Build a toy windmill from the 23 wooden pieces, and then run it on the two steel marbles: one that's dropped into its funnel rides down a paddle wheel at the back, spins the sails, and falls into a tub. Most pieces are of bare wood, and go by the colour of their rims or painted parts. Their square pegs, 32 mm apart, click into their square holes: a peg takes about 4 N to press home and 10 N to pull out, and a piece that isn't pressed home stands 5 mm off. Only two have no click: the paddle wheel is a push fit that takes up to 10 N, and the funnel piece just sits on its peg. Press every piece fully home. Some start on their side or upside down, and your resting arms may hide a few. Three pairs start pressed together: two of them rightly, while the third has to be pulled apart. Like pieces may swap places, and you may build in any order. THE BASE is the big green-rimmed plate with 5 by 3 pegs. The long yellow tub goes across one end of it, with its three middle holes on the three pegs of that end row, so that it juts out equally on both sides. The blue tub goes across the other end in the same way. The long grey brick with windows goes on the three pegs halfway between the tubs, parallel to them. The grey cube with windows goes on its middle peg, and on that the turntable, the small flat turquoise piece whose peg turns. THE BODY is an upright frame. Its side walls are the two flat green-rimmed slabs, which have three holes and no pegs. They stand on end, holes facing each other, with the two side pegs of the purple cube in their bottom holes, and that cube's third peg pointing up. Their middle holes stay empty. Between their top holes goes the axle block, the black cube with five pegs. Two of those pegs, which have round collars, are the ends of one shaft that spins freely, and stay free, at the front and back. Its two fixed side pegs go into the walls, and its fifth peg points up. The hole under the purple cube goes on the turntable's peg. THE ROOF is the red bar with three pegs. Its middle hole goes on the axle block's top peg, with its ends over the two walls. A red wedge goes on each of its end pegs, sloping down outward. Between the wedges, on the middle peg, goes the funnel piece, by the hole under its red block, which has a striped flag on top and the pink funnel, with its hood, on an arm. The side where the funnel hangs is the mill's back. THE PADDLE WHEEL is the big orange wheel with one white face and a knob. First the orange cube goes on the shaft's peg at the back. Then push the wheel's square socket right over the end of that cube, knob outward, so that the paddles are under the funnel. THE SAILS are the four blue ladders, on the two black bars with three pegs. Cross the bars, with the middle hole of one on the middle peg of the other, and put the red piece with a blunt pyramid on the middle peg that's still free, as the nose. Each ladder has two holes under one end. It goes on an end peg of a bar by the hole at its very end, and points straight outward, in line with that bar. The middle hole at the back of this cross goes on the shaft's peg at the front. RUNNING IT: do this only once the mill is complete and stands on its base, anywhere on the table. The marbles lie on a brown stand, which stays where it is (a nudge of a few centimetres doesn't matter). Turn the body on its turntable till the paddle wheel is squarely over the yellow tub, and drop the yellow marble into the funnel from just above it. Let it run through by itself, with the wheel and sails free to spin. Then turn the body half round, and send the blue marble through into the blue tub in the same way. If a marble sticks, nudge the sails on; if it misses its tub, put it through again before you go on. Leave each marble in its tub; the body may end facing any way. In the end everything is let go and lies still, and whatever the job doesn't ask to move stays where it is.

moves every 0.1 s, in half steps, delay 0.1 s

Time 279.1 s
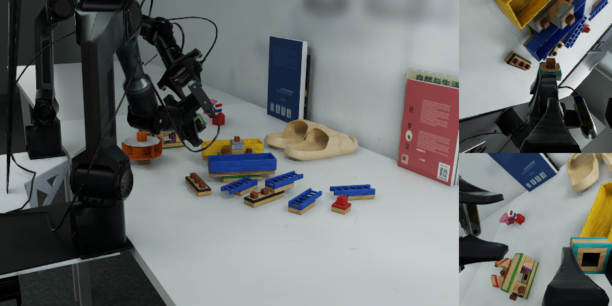C518 R481585566542527587553570452031 L477567577539558428570431483049

R500496500
R500496500
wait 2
L504510496
L509520491
L512534486
L514540485
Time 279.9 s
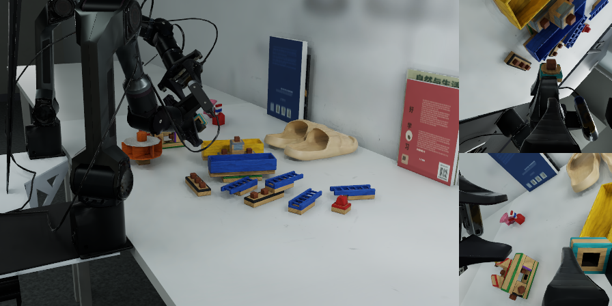C518 R481585566542527587554570452031 L478569575539557428570431483049

L513538487
L512532490
L508526493497498501500
L507522495
